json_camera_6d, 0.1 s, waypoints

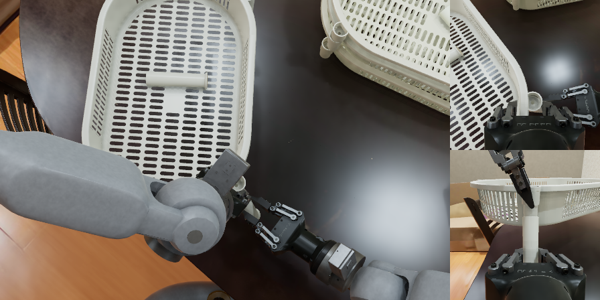R 37 102 1083, -76 -49 43, 62 -75 24, 26. L 15 59 1005, 22 -9 97, 77 62 -12, 42. Camera 1194, 0 -23 -97
{"right": {"position": [0.037, 0.102, 1.083], "rotation": [-0.202, -0.447, -0.871, 0.618, -0.748, 0.241], "gripper": 0.026}, "left": {"position": [0.015, 0.059, 1.005], "rotation": [0.596, -0.777, -0.203, 0.772, 0.624, -0.121], "gripper": 0.042}}

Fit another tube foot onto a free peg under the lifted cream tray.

{"right": {"position": [0.029, 0.098, 1.086], "rotation": [-0.088, -0.376, -0.922, 0.619, -0.746, 0.245], "gripper": 0.000}, "left": {"position": [0.017, 0.061, 1.004], "rotation": [0.604, -0.770, -0.204, 0.763, 0.633, -0.130], "gripper": 0.000}}
